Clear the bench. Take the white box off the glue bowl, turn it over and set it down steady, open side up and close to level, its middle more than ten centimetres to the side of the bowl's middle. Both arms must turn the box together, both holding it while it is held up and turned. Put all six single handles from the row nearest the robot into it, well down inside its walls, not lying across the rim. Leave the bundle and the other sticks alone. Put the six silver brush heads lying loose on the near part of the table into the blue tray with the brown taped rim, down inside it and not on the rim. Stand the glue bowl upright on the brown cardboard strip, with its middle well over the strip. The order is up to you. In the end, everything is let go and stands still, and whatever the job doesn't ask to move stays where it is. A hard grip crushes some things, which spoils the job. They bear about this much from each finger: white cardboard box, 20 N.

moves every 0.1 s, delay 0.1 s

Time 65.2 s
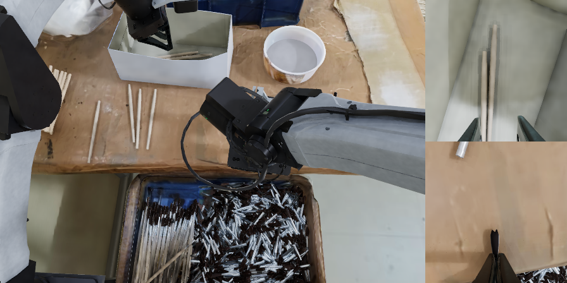C568 R519639296505597523598499482004 L475621354534594505525495403029

R485457505504497507497 L471451480501471505500
R478456500506496507497 L469471473497470506500
R474459493507496507497 L468484472497470506500
R470469483507496506497 L468493470496470506500
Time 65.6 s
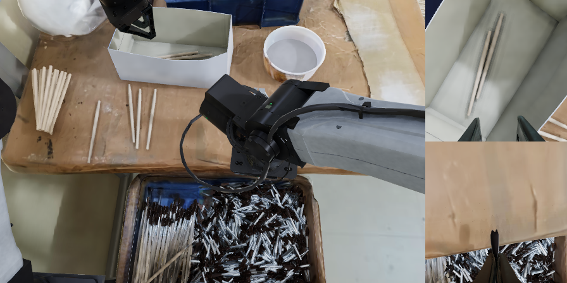C568 R519635291506598518599496486004 L468609348529595512548496413029

R468476479506498506497 L468494469498470505500
R475479488506501506497 L476492478500477504500
R477487488506502506497 L476493476500477504500
R476494486505503505497 L475498474500476504500
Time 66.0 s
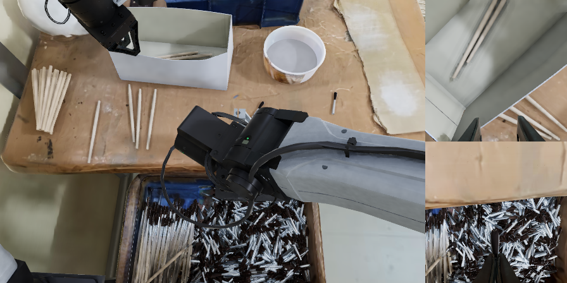C568 R513633282506598517600496492004 L461611340523596514568495427029

R480495487505502504497 L477498476500479504500
R481505487504503503497 L475499475501478504500
R482515487504503502497 L474503472502475504500
R486513491503503501497 L477501475501480504500
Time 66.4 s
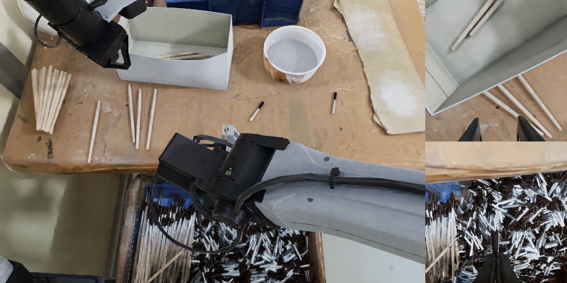C568 R508635275504598518600498493004 L455614334518597517580495441029

R487516490503502501497 L476503475501478504500
R484518492504502502497 L473507474502475504500
R486515493504502502497 L476506475501479504500
R488519492503502501497 L474507475502477505500
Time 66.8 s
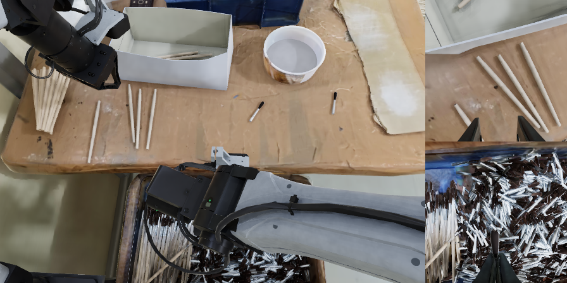C568 R504643269505598517600496494004 L450618326514597519590495457029

R486521493504502502497 L473510474503475505500
R487518495504502502497 L475508475502478505500
R489521494503502501497 L474510475502477505500
R487523496504502503497 L473513475503475505500
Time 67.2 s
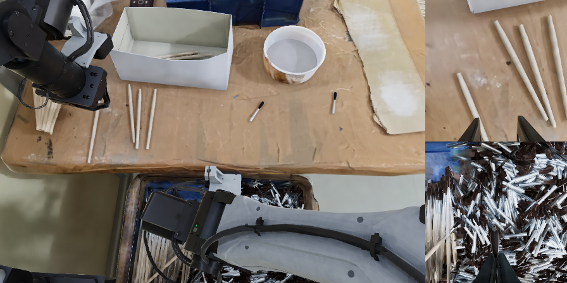C568 R502651264506598516600495495004 L444623319508597521597497475029

R488519497504502503497 L475512475502478505500
R491524496503501502497 L476516478502479505500
R488525498503501503497 L479519481503481504500
R489520500503501502497 L481516482502484504500
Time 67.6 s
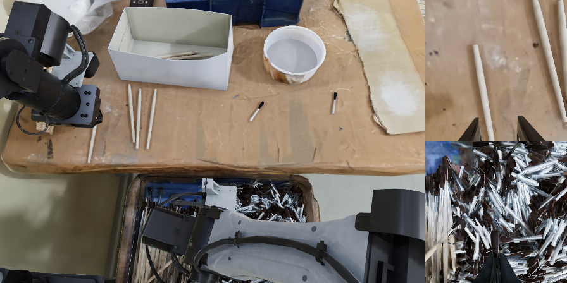C568 R500660262504598517600497495004 L439629313503597523600499492029

R492518499502501502497 L485513487501488504500
R488515501503501504497 L489509494503492504500
R489515501503501504497 L490510495502494504500
R491512501502501502497 L491510492501495504500
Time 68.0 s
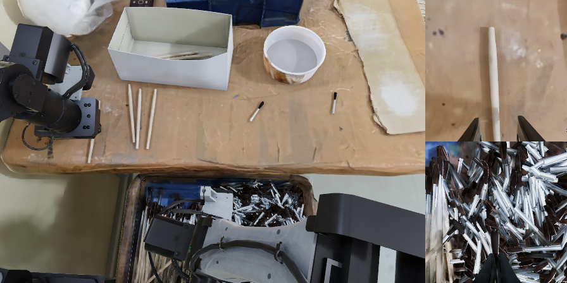C568 R499668261504598517600497495004 L437634311500597525600499501029

R491509502502501503497 L493509493500497504500
R489506503502501504497 L495509493499498504500
R488504503503501504497 L496509494499499504500
R490505502502501503497 L497509494498499504500
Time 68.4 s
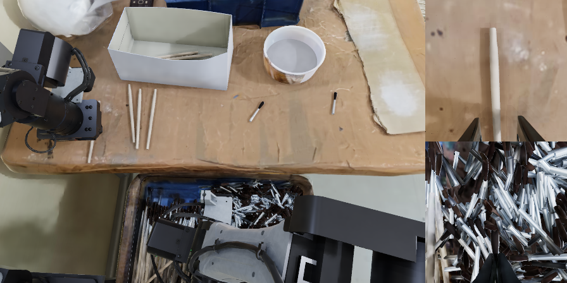C568 R499672260504599516600497496004 L437636312500597526600499501029

R490506502503501503497 L498509493498500503500
R490506503503501503497 L499508494499501503500
R490503503503501503497 L499506494500501503500
R490499504503501503497 L499506492499500503500
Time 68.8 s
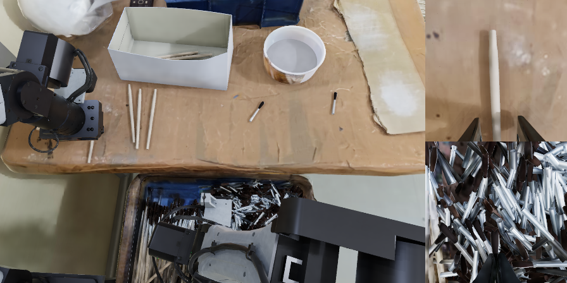C568 R499676259504599516600497496004 L437637312500597526600499501029

R489497505503501504497 L498506491498500503500
R489496505503501504497 L498505491498500503500
R490496505503501503497 L498505492498500503500
R490496504503501503497 L498504492499500503500
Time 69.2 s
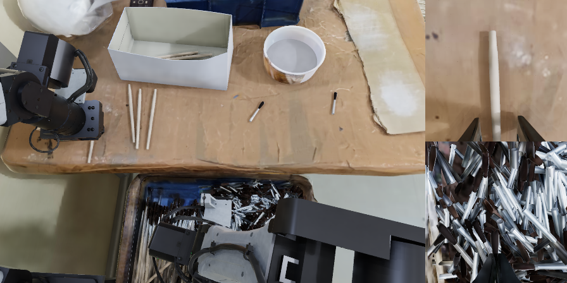C568 R499676259503599516600497496004 L437638312500597526600499501029

R491496504503501503497 L499504493499500503500
R491496505502501503497 L498503494
R494496505 L498502494
R494497505 L498502495
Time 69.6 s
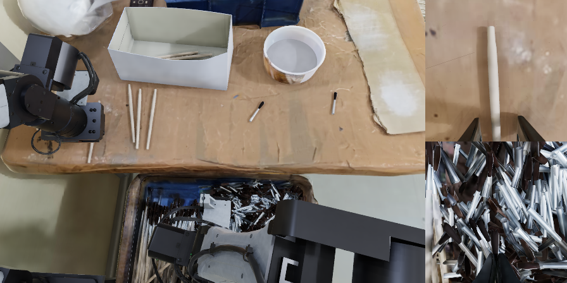C568 R498676259502599517600499495004 L437638312499597526600501500029

R494497504 L498502495
R495497504 L499502496
R496497503 L499502496
R498498502 L499502497
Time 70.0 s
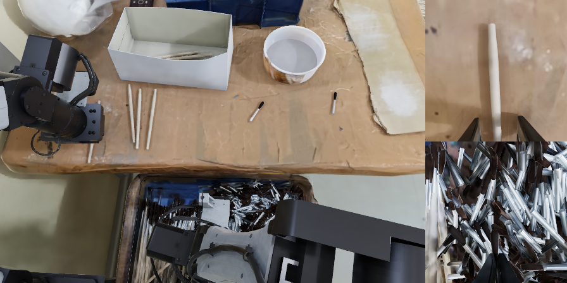C568 R497676260501598518600499495004 L437638311498596526600502500029

R498498501 L499502497
R498499501 L500502498
L500502498
L500502499
L500502499
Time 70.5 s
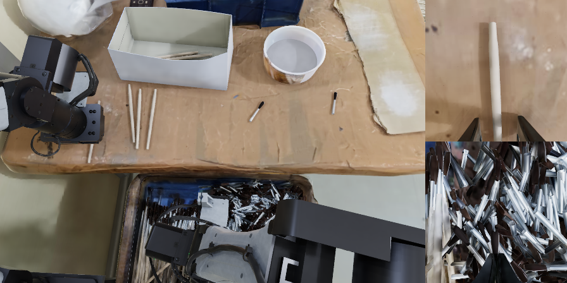C568 R497675260501598518600500495004 L437638311498596526600502501029

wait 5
L500502499
R500498500500500500525 L500501499499500500470
R500496500500500500525 L500501499499500500470
R502488501501501500516 L501501499499501500491
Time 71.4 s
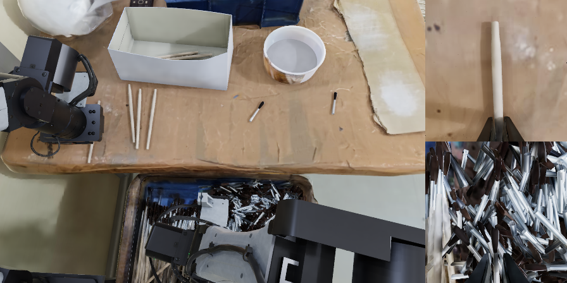C568 R497675260501598518600500495019 L437638311497596526600502501007

R503480502501502500500 L501501500499501499495
R503470504502503500500 L501501500499501499495
R503463506503504501500 L501501500499501499495
R505459508503505502500 L503482506502502499495
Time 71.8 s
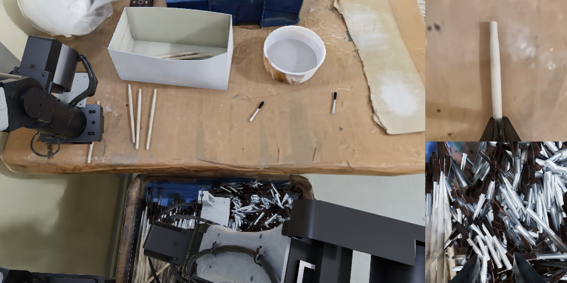C568 R497670260502598518600499494027 L437638311497596526600502501006

R507457511503506502500 L505462512505504499495
R510456515503507501500 L509447516506509500495
R512457518503508501500 L514433527511515499495
R510458521503508502500 L520426536513522499495
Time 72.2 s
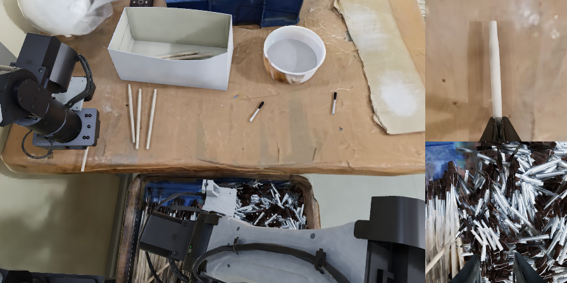C568 R500657263503598520599499489027 L436634306496598517600504499006

R507457524503508503500 L523426535512526499495
R507458527502508503500 L525432536511528499495
R508460529502507502500 L527438536510530499495
R507463532501507502500 L529446539508530499495
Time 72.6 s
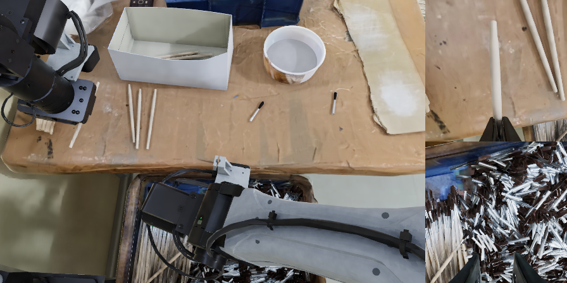C568 R503645270505598521598499480027 L441617311498598520597506478006

R507465533501507501500 L530454539506531500495
R507468536501507501500 L531457542507531499495
R507470537501506501500 L532457544508531499495
R504479526501503501500 L525464534509523498495
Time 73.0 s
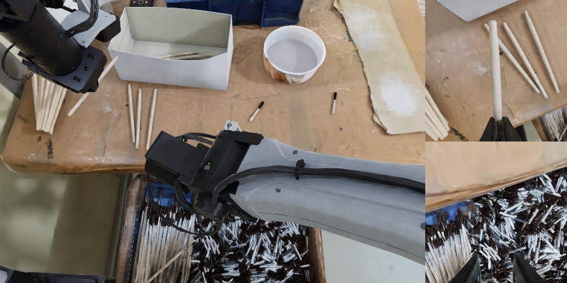C568 R506635280507598521596499470027 L448608320501598517588507453006

R506484527500504500500 L526467534509523497495
R510488529499505499500 L528466536508525498495
R513491539499507499500 L533466543509528498495
R517498540499507498500 L535468543509530497495
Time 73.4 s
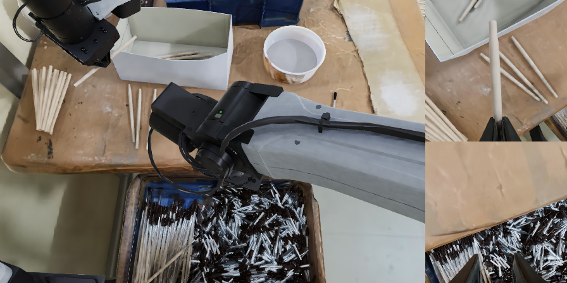C568 R507627291506597522593503464027 L454602329504598517576509436006

R519505538498506497500 L533472542509530497495
R520506537498506496500 L532476541510530497495
R515506526498504497500 L525480531509524497495
R517507526498504497500 L525486528509524496495
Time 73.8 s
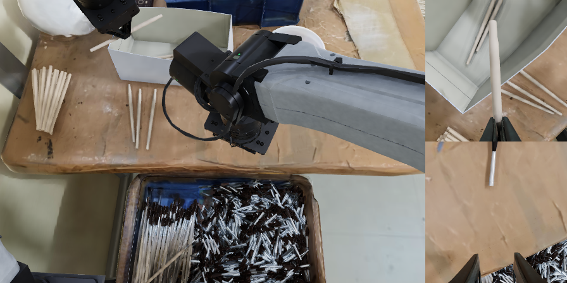C568 R512626304508597522589503455027 L462600340507598518558510419006

R519508529498504497500 L526490531509525496495
R517508524498503497500 L523490526509521496495
R518510522498503497500 L521501524507522495495
R516511521499503497500 L521506525507523495495
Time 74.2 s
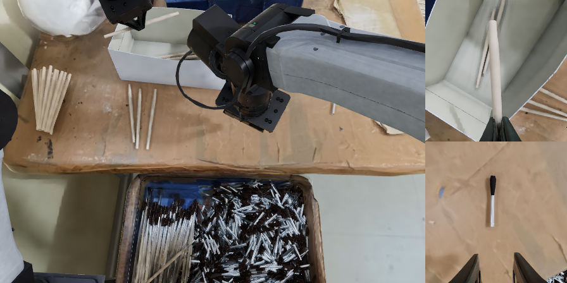C568 R517627313510597522586502449027 L467603346510598517542511410006

R515510519499503497500 L520505525508521494495
R515514515498502496500 L518511525508519494495
R512516512498501497500 L516513525508517493495
R510518510498501497500 L515517523507516494495
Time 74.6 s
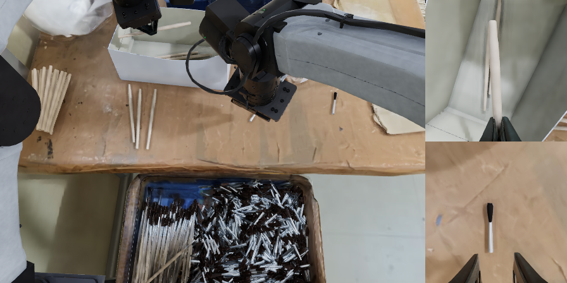C568 R521629319512597521584501446027 L471611351515598516526512404006

R507521507 L513526518505515494495
R506522504 L511527514504513495495
R505522500 L509523511503512495495
R508523497497499497500 L508513511503510495495
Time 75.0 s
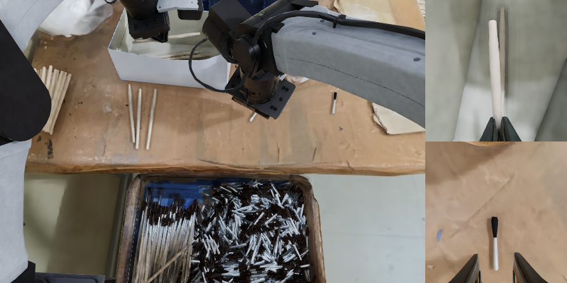C568 R521632322511597523584503445027 L474622354519597516516513402006

R508524493496499496500 L507508512504508495495
R507524491495500496500 L506505512505507495495
R505523491495500496500 L505505511505506495495
R504522491495500497500 L505504510504505495495
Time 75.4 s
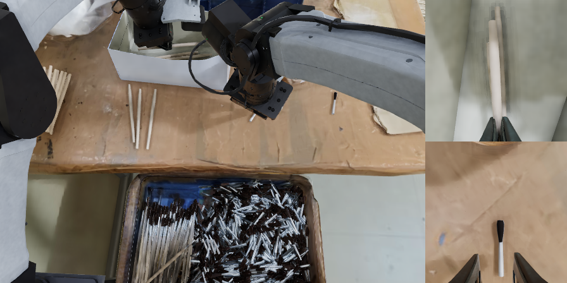C568 R520634322511597523584504445027 L475628355520597515510513401006

R503520491495499497500 L505501510504505495495
R503519491495500498500 L505500511504504495495
R502519491495500498500 L504500511504504495495
R501519491495500498500 L504501511504504495495
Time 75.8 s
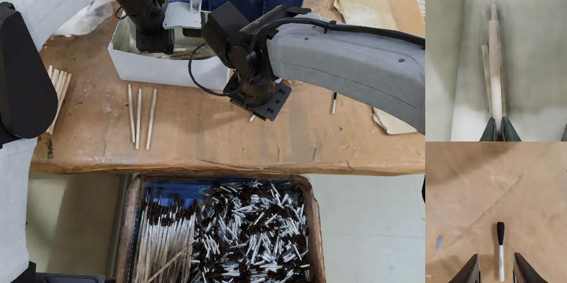C568 R520635323511597523584503445027 L475631355521597514508513401006

R501519491495500498500 L504499511504504495495
R501517491496500498500 L503496511503504496495
R501515491496500499500 L503493511504503496495
R501514491496500499500 L503491512504503495495
